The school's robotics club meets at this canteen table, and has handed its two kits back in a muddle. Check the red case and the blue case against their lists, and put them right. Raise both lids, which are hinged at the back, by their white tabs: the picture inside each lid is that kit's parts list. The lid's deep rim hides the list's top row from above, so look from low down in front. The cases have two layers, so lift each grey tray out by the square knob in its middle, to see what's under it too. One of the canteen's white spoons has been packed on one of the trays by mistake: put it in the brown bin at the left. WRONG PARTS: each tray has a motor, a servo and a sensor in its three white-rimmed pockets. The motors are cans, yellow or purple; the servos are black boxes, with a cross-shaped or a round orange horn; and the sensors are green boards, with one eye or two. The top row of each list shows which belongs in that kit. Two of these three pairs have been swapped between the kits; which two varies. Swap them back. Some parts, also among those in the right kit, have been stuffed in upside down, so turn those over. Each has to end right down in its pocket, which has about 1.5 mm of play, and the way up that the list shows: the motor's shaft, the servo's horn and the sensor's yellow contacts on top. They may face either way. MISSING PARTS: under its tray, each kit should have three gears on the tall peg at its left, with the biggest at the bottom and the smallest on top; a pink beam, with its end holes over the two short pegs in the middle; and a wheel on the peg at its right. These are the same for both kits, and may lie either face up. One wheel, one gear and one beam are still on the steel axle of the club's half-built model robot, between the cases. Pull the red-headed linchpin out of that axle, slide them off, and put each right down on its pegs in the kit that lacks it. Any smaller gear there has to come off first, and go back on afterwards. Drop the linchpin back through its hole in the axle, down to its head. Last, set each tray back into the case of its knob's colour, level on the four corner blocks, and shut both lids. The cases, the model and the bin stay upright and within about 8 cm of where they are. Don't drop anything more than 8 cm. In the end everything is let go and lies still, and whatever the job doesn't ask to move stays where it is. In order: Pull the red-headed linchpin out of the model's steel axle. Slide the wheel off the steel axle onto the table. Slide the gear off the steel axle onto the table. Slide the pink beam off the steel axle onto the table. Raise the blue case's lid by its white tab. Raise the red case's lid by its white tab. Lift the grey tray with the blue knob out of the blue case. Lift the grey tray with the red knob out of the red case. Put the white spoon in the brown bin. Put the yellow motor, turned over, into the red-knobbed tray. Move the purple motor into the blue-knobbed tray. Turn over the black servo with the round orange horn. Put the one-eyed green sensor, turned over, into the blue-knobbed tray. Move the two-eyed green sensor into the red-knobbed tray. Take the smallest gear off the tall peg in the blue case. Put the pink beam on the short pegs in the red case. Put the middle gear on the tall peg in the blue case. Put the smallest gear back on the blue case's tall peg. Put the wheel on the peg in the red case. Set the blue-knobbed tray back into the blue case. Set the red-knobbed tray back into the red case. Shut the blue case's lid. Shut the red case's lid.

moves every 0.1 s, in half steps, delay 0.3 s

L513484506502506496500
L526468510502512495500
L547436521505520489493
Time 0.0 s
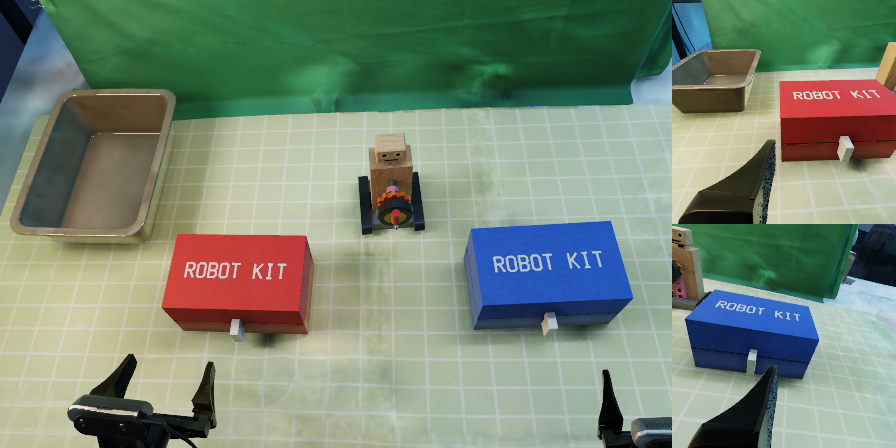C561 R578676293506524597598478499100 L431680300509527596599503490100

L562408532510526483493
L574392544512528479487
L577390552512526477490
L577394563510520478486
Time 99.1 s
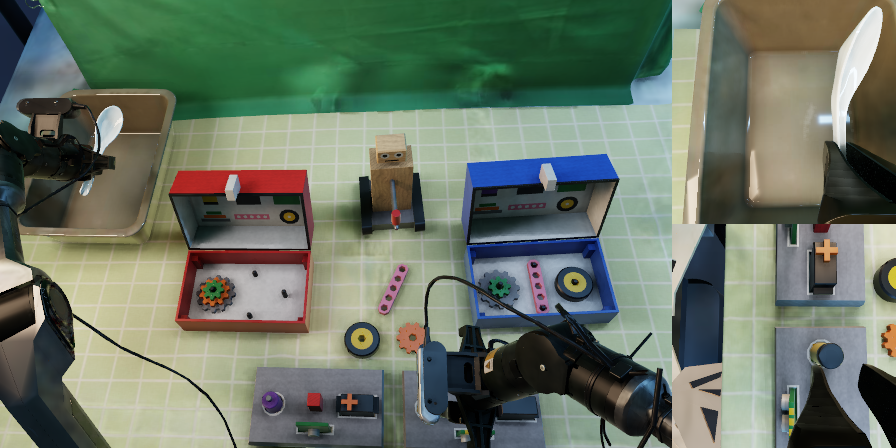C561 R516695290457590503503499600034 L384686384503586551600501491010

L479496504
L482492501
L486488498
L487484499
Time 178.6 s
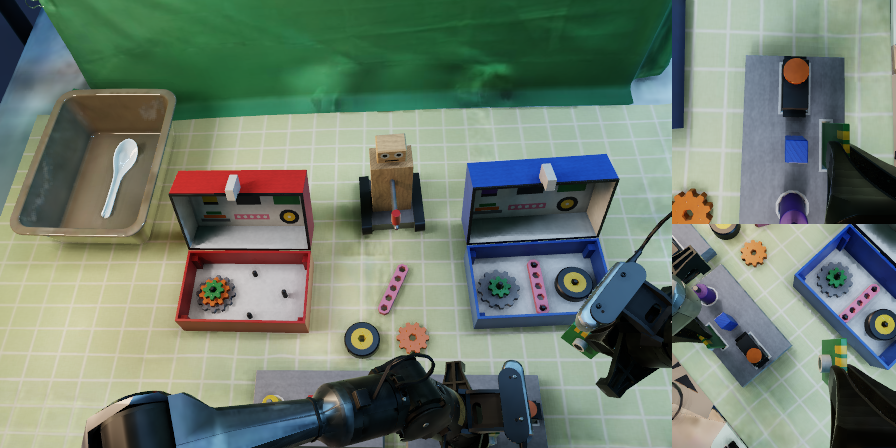C561 R562676303469590530567498574004 L530696280542591500497501400005

R455518434499470502497 L418484507502498501497
R455518434501470503497 L412500507
R452518441502468501497 L412502505
R448518446502466501497 L414498506
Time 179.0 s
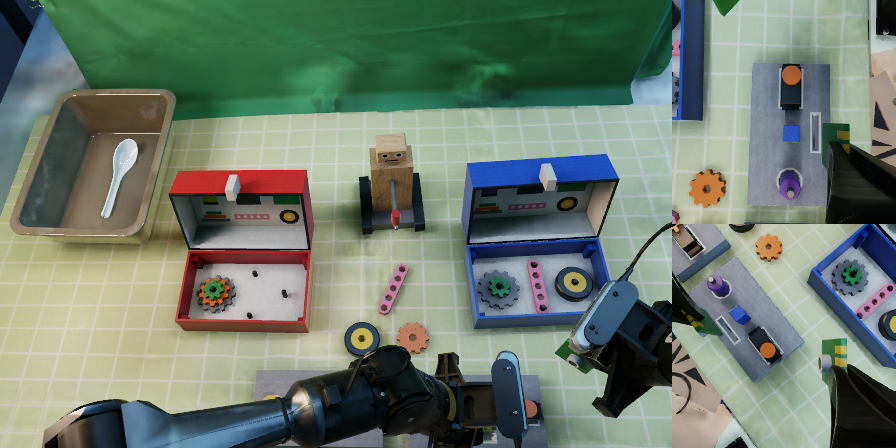C561 R558679294466590527559498581004 L522690280542591500498501400005

R447518452501468503497 L416496506503500497497
R450520460501468503497 L414498506
R449520471501470503497 L414500506
R448520479502470501497 L414500506
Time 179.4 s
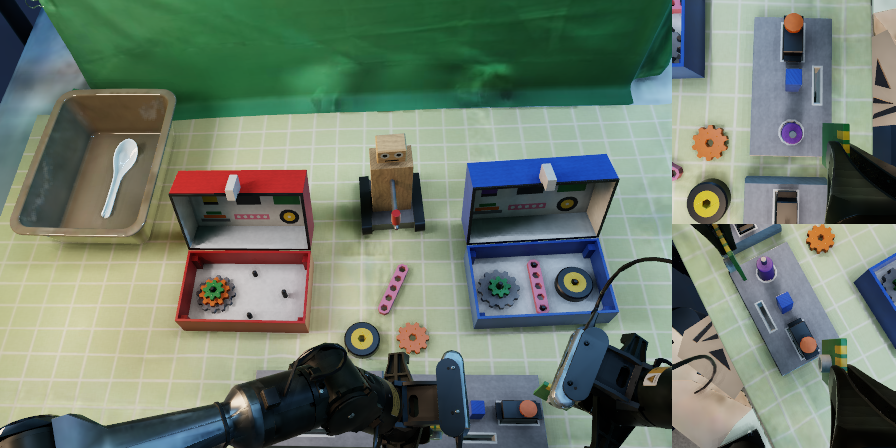C561 R550682284462590519542499591004 L507690281542591500497501400005

R448518490504470502497 L412500505
R447518496503470503497 L410502501
R450520499503472503497 L409504497500500500497
R451522507503472503497 L417510494
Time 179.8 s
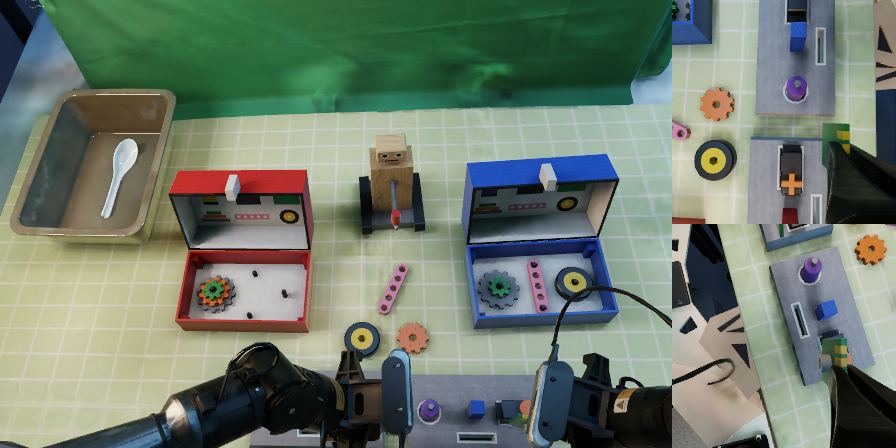C561 R543684279459590514526497596004 L496690282543590502498503400005

R458524512501476503497 L431514493
R463522514501480503497 L444516493
R467518514503484503497 L453514492
R472512514503488503497 L465510491
